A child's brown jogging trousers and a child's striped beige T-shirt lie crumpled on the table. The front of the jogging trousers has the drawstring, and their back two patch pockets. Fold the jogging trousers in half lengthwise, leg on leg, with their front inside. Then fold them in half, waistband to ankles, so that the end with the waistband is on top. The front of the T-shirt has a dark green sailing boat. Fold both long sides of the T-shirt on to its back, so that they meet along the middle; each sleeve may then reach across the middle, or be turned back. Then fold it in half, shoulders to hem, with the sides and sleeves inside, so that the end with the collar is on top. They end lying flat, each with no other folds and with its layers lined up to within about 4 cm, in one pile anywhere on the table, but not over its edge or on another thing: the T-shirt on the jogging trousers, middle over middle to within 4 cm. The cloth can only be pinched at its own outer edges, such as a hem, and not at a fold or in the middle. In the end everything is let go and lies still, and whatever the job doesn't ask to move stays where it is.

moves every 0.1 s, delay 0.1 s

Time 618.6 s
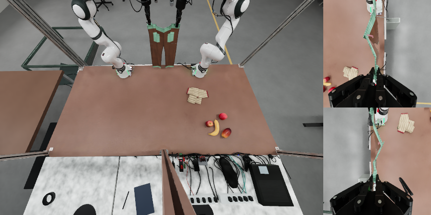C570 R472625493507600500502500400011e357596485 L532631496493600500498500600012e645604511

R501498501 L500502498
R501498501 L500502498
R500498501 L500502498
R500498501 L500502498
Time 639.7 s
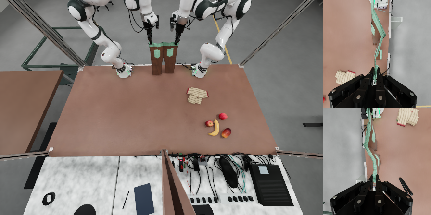C570 R472654473505600505500505400011e351597484 L533660478490599508495492600012e651607514

R498533466505498498490 L499531456502503497490
R500534468506498498490 L498533457503503497490
R501536469506497498490 L498534457503504497490
R503537470507497498490 L498534458503504497490
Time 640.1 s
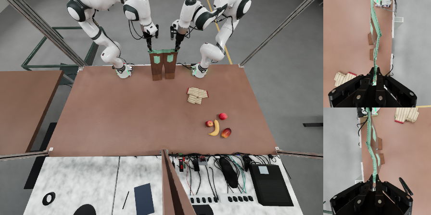C570 R471662461505600508500508400011e352596483 L534669466489599511495488599012e649605512

R505538470507497498490 L498534458504504496490
R507539470508498499490 L498534459504504496490
R508539471509498499490 L498534459504504496490
R509540471509498499490 L498535458504504496490
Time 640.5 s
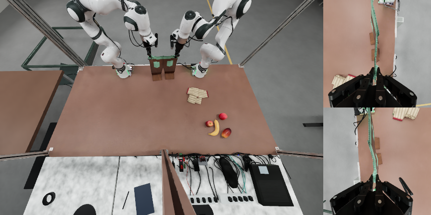C570 R470671449506599512501512401011e354596481 L534678456489598516495483598012e644602507

R510540472509498498490 L499536459504504496490
R510540473510498498490 L499537459504504497490
R509540473510498498490 L499537459504505497490
R509540473510499499490 L499537460504505496490
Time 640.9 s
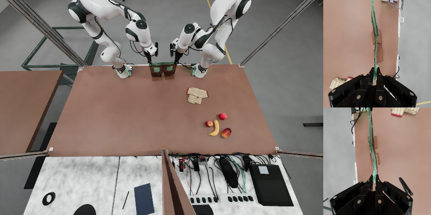C570 R470681439505598517502517401011e359595477 L534688445489597521495478597012e638598499

R510540472510499499490 L499537460505505496490
R510540472509499499490 L498537460505505496490
R511540471509498498490 L498538460505505497490
R512539471509498498490 L497537460505505497490
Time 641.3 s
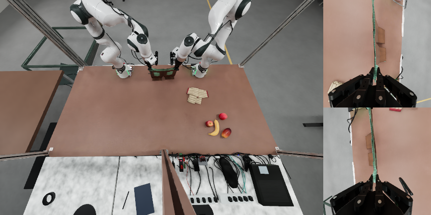C570 R470691429505597523502523403011e366594471 L535698435489596526495473596012e632595490

R513538470509499498490 L496535460505505497490
R514538469508499498490 L495533459505506497490
R514538468508499499490 L494532458505506497490
R514539468508499499490 L493533458505506497490
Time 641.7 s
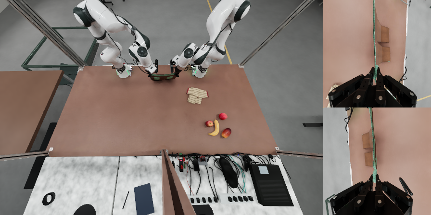C570 R470701419505596529502529404011e375594464 L536707425489595530495469595012e626594478

R514539467508499499490 L493534458505505497490
R514540467507499498490 L493535458505505498490
R514541467507499498490 L493535458505506498490
R514541467507499498490 L494535458505506498490
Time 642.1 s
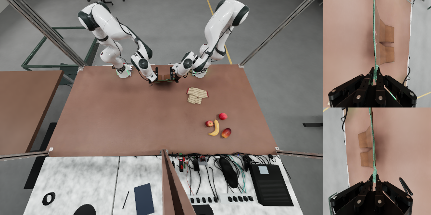C570 R470711408505594534502534406011e384597456 L536716415489593535495465593012e620595465

R513541467507499498490 L494535458505506498490
R513542466506499499490 L494536457505506498490
R513542466506499499490 L494537457505506498490
R513542466507499499490 L494538457505505498490
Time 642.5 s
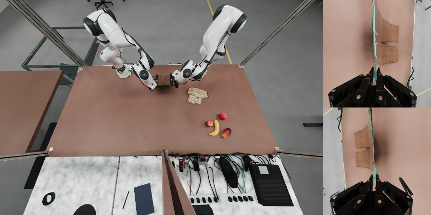C570 R470720398505592538502538407011e392601447 L536724405489591539496460592012e615598452

R513542467507499499490 L494539458505505499490
R512542467508499499490 L495539458505506499490
R511542468508499499490 L496539458505506499490
R511541469507499499490 L496538460505506498490
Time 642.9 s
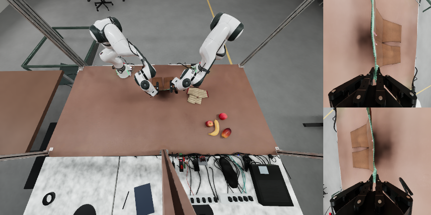C570 R471730387505591542502541409011e400608438 L536732394489590542496457590012e611603440

R511538472507499499490 L497536464505506498490
R511532478506499498490 L497531471505506498490
R511528483505499498490 L498527476505506498490
R511524488505498498490 L499523479504506498490
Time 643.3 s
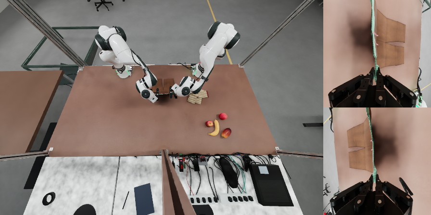C570 R471739378505589545502545411011e406616429 L535740385488588545496454589012e608610429

R510521491505498499490 L500520482504506498490
R510519493504499499490 L501519485503506498490
R510518495504499498490 L502518487503506498490
R509517497504499498490 L502517489503506498490
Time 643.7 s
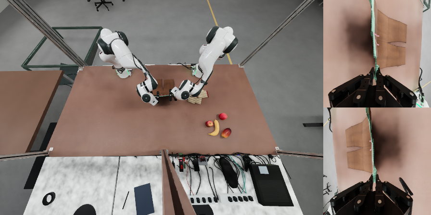C570 R472743374505588547502547412011e408621425 L535743381488587547496452588012e607614424

R508516498504499498490 L502516490503505498490
R508516498504499499490 L502516489502505498490
R508516498504499499490 L503517489502506498490
R509515500503499498490 L503516491502506498490
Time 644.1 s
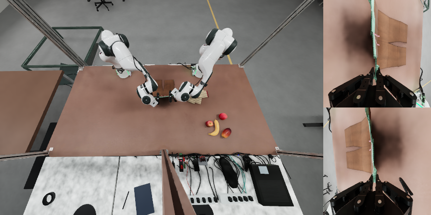C570 R472744372505588548502548412011e409623423 L534744378488587548496451587012e606616422

R509514501503499498490 L503514494502506498490
R508512504503499498490 L503513495502506498490
R508511505503499498490 L503512496502506497490
R508510505503499498490 L503512497502505497490
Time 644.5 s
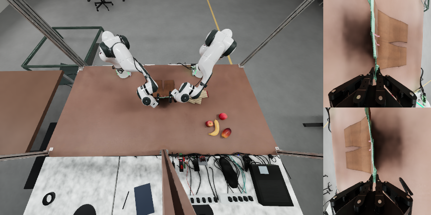C570 R472745370505588548502548412011e410625422 L534745377488587548497451587012e606617421

R508510505503499498490 L503512497502505498490
R506510504 L501511497502504498490
R504508502 L499509498501503499490
R503504501 L498505499
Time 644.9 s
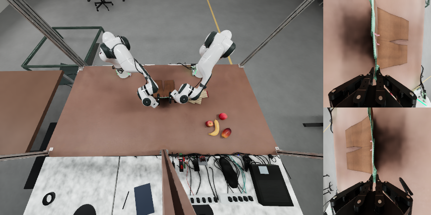C570 R474747371506586550504550413011e411626421 L536748377492586550499450587012e605619419

L498501500
R501498501 L499497501
R500497501 L501496501
R499498501 L502497501
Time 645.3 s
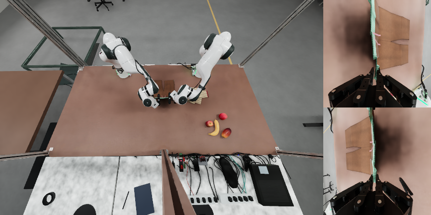C570 R474748372506586551504550414011e411628421 L535749376493586550500450586012e604621418

R498498501 L502497501
R498498501 L502498502
R498498501 L502498502
R498498501 L502498502
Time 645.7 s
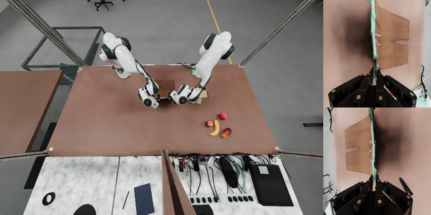C570 R474748371506586550504550414011e412628421 L535749376492586550500450586012e605621418

R499498502 L502498502
R499498502 L502498502
R499498502 L502498502
R499498502 L502498502
R499498502 L502499502
R499499502 L502500502
R499499502 L502501502
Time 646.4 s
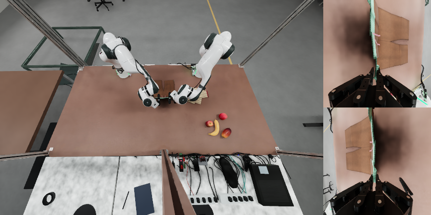C570 R474748371506586550504550414011e412628421 L535748376492586550500450587012e605621418

R499500502
R499500502
hold
L499500498
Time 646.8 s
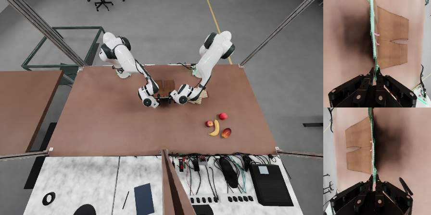C570 R474748372506586550504550414011e411627421 L536748377493586550500450586012e605620418

L499500498
L499500498
L499501499
hold
R501499501 L499499500
R501497502 L499498502
R500492506498500500490 L499494506
R500488509 L500490510498500500490
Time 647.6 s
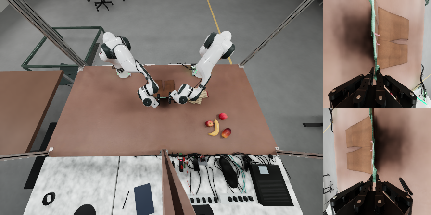C570 R474747372505586551504550414011e411626422 L536748377493586550500450587012e605620419

R499482515497501500490 L499484516
R498477518496501501490 L499479521497499500490
R497472523495501501490 L500474526496499500490
R495467526494501501490 L500470530495498500490
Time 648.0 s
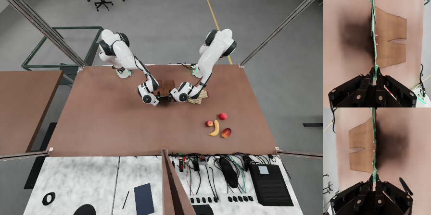C570 R475742376506587549505549413011e409621426 L536744380493587548501452588012e606616423

R493462530493501501490 L500465535495498500490
R491457533492501502490 L499461538495497500490
R489452536491500502490 L498454542494497501490
R488447538490500503490 L497450545493496502490
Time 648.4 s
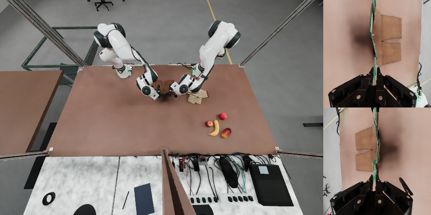C570 R476731386508589545504545411011e403611435 L537735388495590543501457590012e609607433

R488442541489500502490 L497444549492496502490
R489439542489500502490 L498440551492496502490
R489436542488500502490 L498437551492496502490
R490435541488500501490 L498435551492497502490
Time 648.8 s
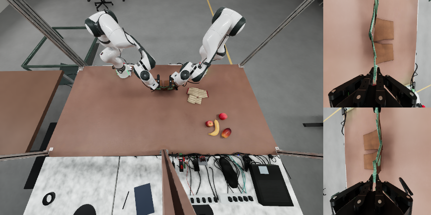C570 R475713399507592538504538408011e392601449 L536720400495594535501465594012e615598452

R490434540488500501490 L498432551492497502490
R490434540488500502490 L498430551493497502490
R490433537488500502490 L497428550493497502490
R491431535488501502490 L496427548493498502490
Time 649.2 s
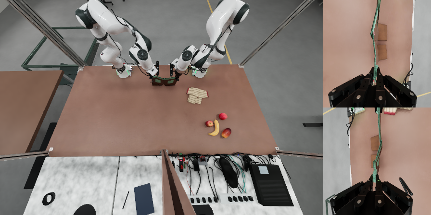C570 R474694413508595529504529404011e376595462 L537701413495597525500475597012e623594473

R492430532487501502490 L495426546493498502490
R493429530487501502490 L494425546494498503490
R494429528488501502490 L493424545495498503490
R496428526488501502490 L491422544495499503490
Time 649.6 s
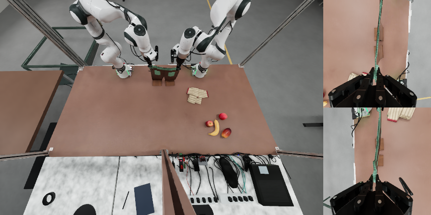C570 R472673427508598520504520402011e364594472 L538681424496599514499486599012e632596491

R498431524488501502490 L490425544496499503490
R500434524489501502490 L490428544496499503490
R501439524490502502490 L490434544497500502490
R501443525490502502490 L491439545497500502490
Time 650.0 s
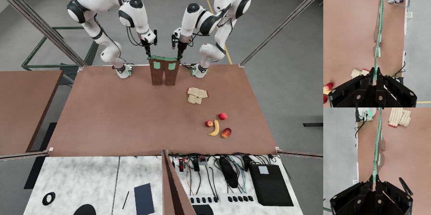C570 R471654438509599512504512401011e356595478 L537662435495600506498494600012e638599501

R501449525491502502490 L492445545
R501452526491502502490 L493449545499500502490
R501458527492502502490 L493455547499500501490
R501462528493502502490 L493459549
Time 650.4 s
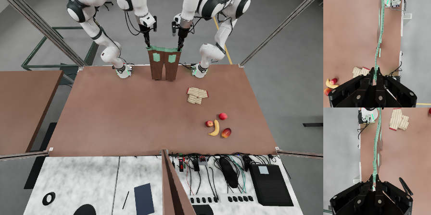C570 R470641450508599506504506400011e354596481 L536648446494600500497499600012e641601506

R501468530494502502490 L494466551501501501490
R501473531494502501490 L494470553
R502479533495502501490 L495476555503501502490
R501483536496502501490 L495480558503501503490
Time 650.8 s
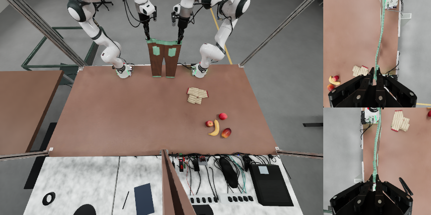C570 R470634462508600503504503400011e353596482 L536641459495600497497503600012e643603509

R501485538497502501490 L495483559504501503490
R501486539 L496484560504501502490
R502486539 L497484558504501502490
R502486539 L497484557504501502490
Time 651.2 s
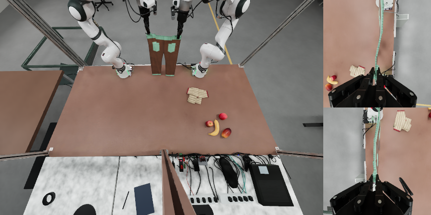C570 R470633475507600500503500400011e352596484 L535640473495600496497504600012e646605512

R502486536 L497484553505501502490
R502486533 L498484550505501502490
R502487521 L498485538505501502490
R503487518 L499485535505501502490
